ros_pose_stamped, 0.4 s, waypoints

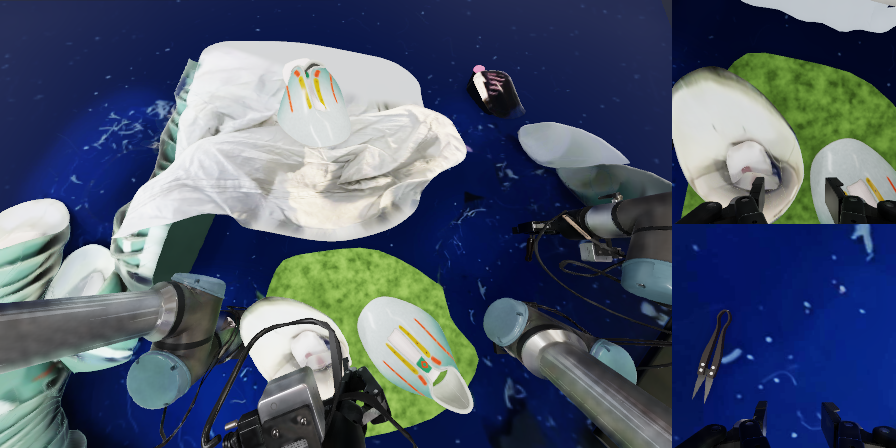R 316 -491 84, 1 0 -100, 5 100 0, 48. L 69 114 342, 0 0 -100, 33 -94 0, 54. Camera 250 104 663, 16 -1 -99, -1 -100 1
right_pose: {position: {x: 0.3165, y: -0.4906, z: 0.0840}, orientation: {x: 0.025, y: 1.000, z: -0.002, w: 0.005}}
right_gripper: {position: 0.0479}
left_pose: {position: {x: 0.0689, y: 0.1142, z: 0.3417}, orientation: {x: 0.986, y: 0.166, z: 0.002, w: 0.001}}
left_gripper: {position: 0.0536}

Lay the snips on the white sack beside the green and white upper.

right_pose: {position: {x: 0.2936, y: -0.5918, z: 0.0540}, orientation: {x: 0.187, y: 0.982, z: -0.001, w: 0.001}}
right_gripper: {position: 0.0485}
left_pose: {position: {x: 0.0688, y: 0.1143, z: 0.3418}, orientation: {x: 0.986, y: 0.166, z: 0.001, w: 0.001}}
left_gripper: {position: 0.0540}
